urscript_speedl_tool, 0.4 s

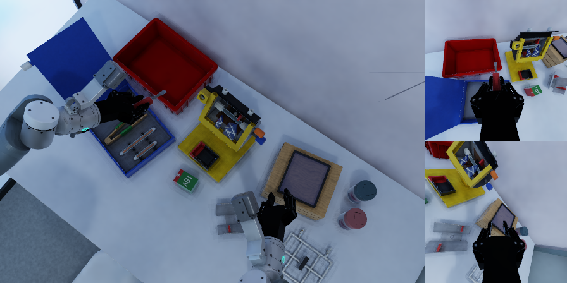R 154 893 136, 26 56 78, 81 -57 13, 34. L -172 870 361, 62 64 45, 63 -7 -77, 20. Camera 1030, 0 96 29, 100 0 0

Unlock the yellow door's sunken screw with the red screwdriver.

speedl(in_tool([0.048, 0.001, 0.027, -0.01, 0.20, -0.28]), a=5) # right
rq_move(134) # right
speedl(in_tool([0.082, 0.091, 0.004, -0.13, -0.18, -0.09]), a=5) # left
rq_move(255) # left
